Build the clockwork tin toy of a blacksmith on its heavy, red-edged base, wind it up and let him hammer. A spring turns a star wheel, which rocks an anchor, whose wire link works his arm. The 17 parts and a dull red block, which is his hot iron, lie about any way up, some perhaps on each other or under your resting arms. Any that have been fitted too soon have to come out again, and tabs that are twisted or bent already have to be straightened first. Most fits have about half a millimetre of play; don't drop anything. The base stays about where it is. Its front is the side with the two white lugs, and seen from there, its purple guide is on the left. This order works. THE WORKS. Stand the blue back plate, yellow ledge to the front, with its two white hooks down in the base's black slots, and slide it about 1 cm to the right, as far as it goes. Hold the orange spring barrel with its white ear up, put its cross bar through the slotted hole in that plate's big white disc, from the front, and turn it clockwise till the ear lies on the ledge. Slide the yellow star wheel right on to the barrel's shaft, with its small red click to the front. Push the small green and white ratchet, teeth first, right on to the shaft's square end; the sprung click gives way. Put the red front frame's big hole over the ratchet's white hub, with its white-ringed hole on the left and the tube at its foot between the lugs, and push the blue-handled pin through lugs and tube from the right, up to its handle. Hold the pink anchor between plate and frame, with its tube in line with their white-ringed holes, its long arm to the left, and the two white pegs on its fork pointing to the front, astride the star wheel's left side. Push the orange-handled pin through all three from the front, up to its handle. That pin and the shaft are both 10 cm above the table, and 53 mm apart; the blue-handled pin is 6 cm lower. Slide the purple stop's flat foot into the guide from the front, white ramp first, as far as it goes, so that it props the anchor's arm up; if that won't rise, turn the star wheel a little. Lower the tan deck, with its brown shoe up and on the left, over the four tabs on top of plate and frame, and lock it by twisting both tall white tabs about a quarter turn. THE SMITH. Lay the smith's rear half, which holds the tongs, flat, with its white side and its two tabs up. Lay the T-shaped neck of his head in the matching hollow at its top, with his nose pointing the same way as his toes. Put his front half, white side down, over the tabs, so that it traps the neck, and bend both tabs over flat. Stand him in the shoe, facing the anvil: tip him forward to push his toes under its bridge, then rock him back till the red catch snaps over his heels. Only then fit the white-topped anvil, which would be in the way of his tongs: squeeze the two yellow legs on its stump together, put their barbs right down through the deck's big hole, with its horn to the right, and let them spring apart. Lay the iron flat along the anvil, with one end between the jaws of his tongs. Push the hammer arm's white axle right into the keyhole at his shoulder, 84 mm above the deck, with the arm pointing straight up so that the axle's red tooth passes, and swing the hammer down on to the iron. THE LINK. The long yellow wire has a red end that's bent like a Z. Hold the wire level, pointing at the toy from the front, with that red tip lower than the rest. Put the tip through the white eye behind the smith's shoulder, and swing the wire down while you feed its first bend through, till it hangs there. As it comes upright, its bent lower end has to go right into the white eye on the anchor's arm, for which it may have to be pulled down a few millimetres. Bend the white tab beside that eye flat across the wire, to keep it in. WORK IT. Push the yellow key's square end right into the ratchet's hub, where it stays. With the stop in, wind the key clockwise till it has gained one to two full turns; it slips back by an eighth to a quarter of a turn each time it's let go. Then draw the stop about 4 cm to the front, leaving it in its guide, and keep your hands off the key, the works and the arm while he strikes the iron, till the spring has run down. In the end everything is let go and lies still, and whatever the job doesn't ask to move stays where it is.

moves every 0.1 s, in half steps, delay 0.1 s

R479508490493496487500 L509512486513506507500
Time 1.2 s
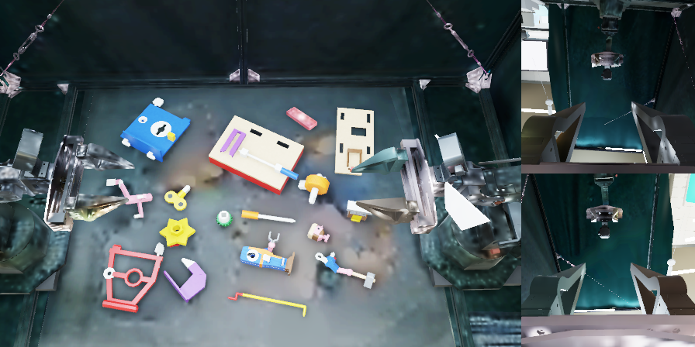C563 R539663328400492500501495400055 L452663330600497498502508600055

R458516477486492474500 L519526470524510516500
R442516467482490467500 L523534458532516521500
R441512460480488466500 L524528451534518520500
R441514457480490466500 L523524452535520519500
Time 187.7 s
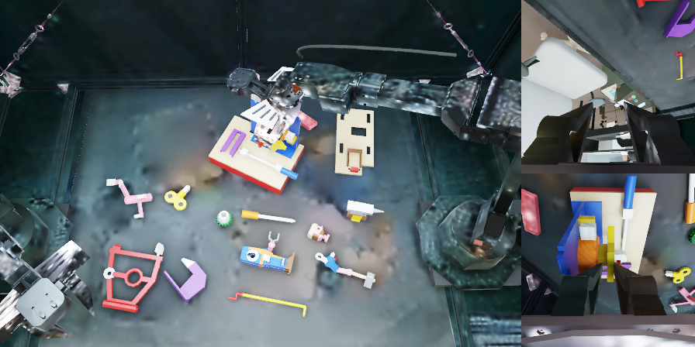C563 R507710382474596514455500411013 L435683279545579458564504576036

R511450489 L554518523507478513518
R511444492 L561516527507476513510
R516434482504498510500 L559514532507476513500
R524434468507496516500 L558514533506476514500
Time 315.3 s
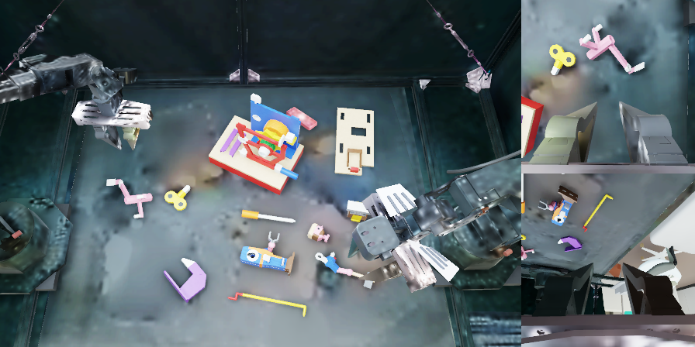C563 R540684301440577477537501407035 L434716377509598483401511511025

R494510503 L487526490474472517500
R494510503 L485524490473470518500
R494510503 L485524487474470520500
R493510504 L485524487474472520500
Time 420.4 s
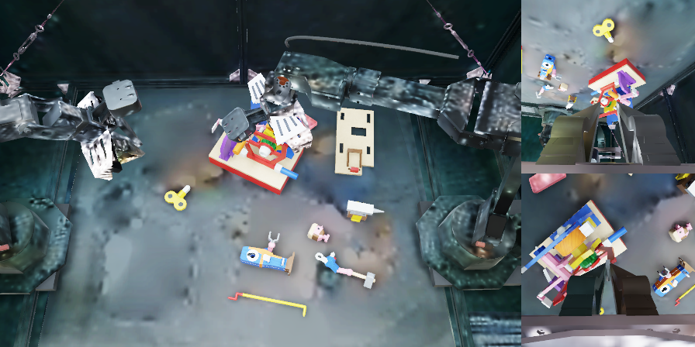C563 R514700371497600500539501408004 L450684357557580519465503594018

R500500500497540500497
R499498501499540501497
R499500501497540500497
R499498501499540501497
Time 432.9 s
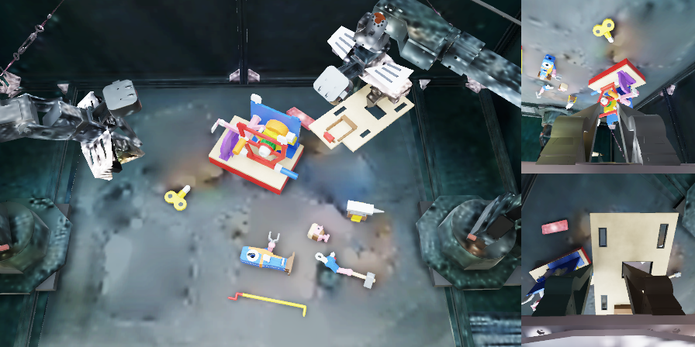C563 R551676378499600497559498420035 L450684357557580519465503594018

R507414451503536503490
R486442474503536503490
R468464493503536506490
R446492511501538504490
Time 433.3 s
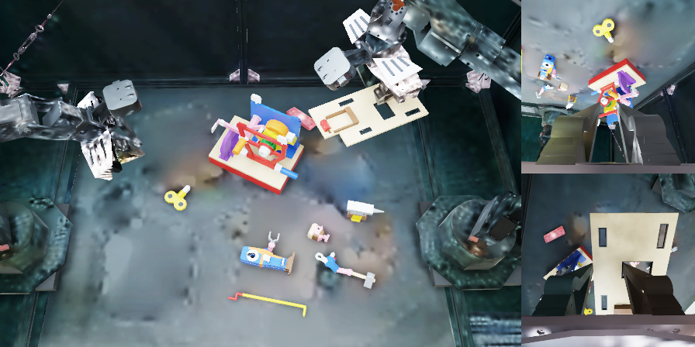C563 R551665372499600498537499407035 L450684357557580519465503594018

R435506522501538504490
R426518528501536504490
R425522529501536504490
R445512518501524504490
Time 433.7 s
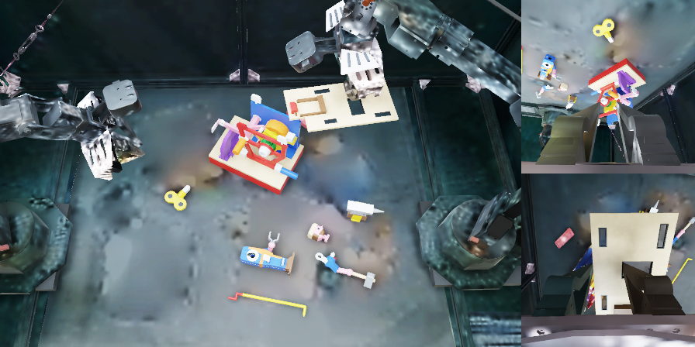C563 R541668377499600499511499401035 L450684357557580519465503594018

R446512517504522504490
R438518519503528506490
R449512514503522506490
R449516517501522504490
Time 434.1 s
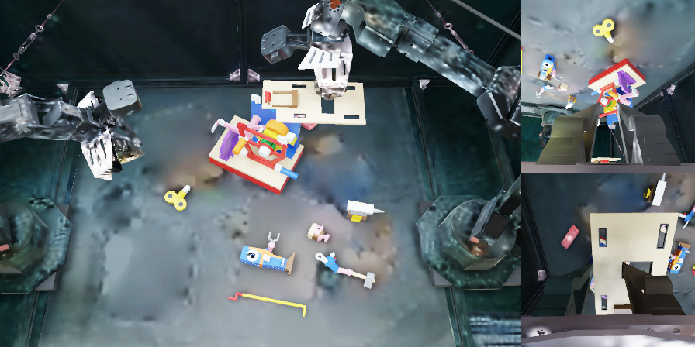C563 R532673381499600499493499400035 L450684357557580519465503594018

R440520519503528506490
R449516514504522504490
R448518512503522506490
R442522515503528506490
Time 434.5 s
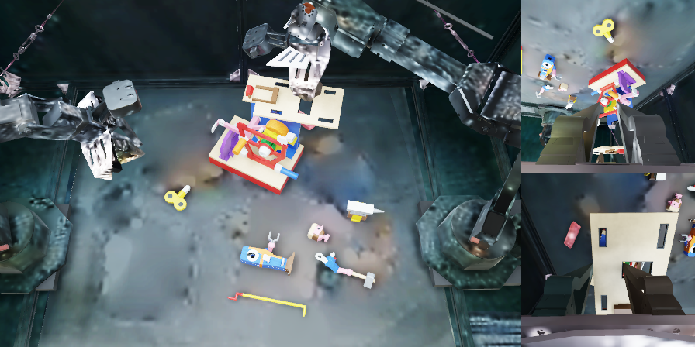C563 R525679385500600499478499402035 L450684357557580519465503594018

R450516512503522506490
R456514510504518507490
R458512508504518507490
R459512507503518506490
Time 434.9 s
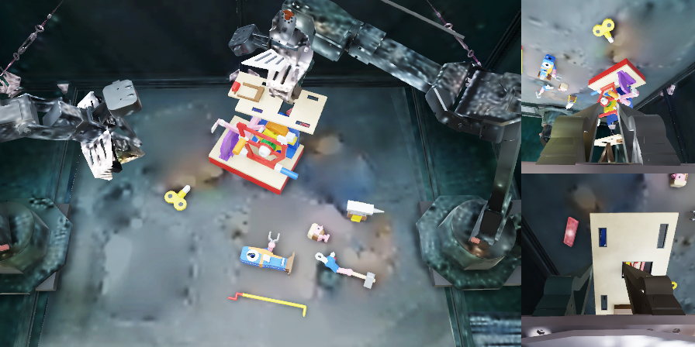C563 R517686388500600499462499408035 L450684357557580519465503594018

R463508505503514506490
R473504501504506507490
R483500497504502507490
R487498496506500506490
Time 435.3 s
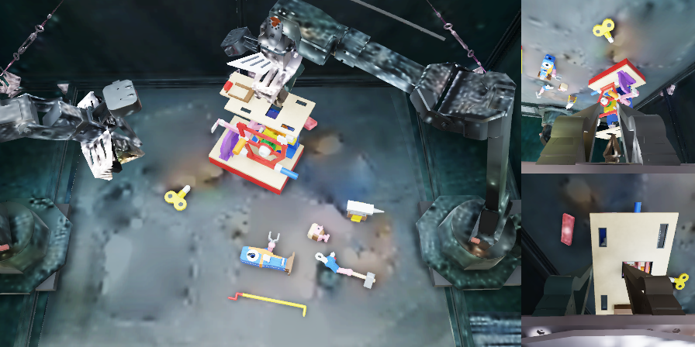C563 R513691390500600499454499411035 L450684357557580519465503594018

R493502493
R493504493
R493506493
R494506494
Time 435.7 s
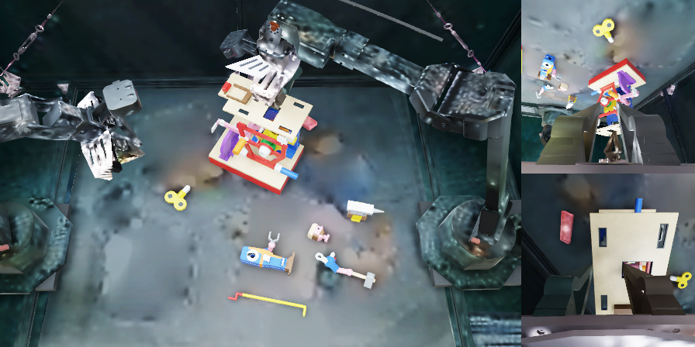C563 R512693390499600500453500412035 L450684357557580519465503594018

R496498493
R496492493
R496490493
R496488493
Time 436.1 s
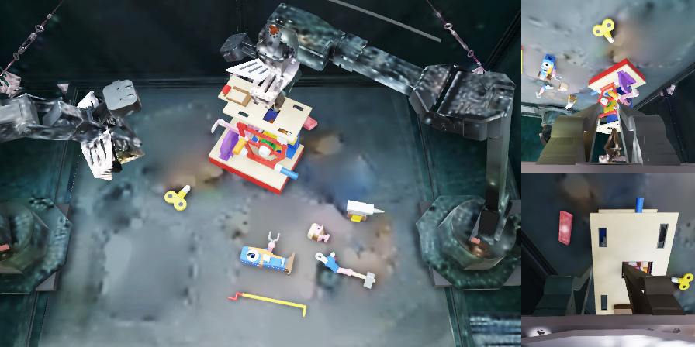C563 R512695390499600500453500412035 L450684357557580519465503594018

R496486493
R496488493
R496488493
R499488496
R501488499
R501488501
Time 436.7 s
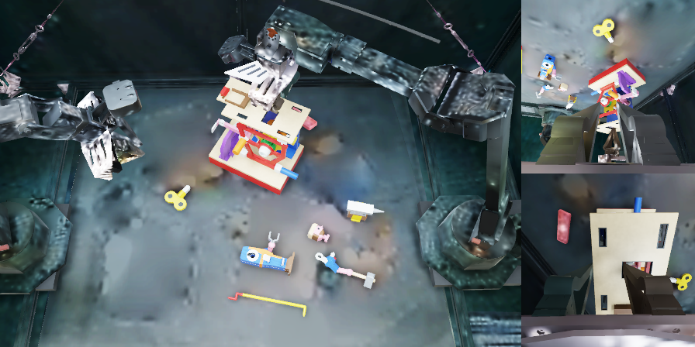C563 R512695389499600501454500411035 L450684357557580519465503594018

R501492501
R500496500
R500496500
hold
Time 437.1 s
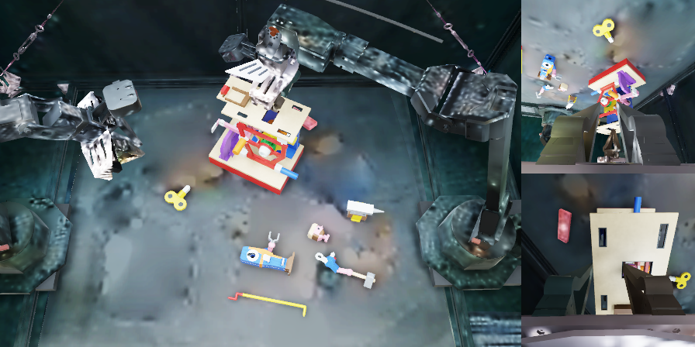C563 R512694389498600501454500411035 L450684357557580519465503594018

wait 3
R499502501
R496506501501498501490
R496510501
R497514503
R499514499
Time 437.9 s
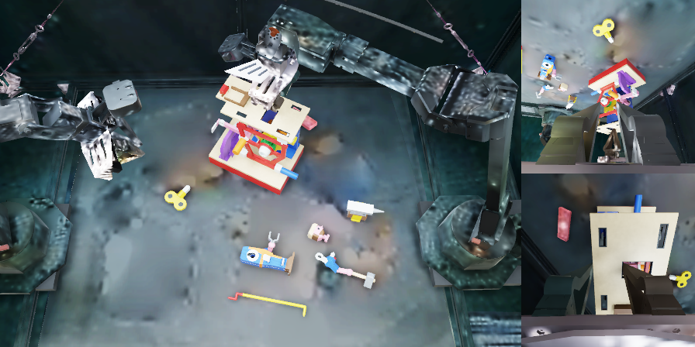C563 R511694389497600502454500411035 L450684357557580519465503594018

R500514500
R500514500
R500514500
R500514500
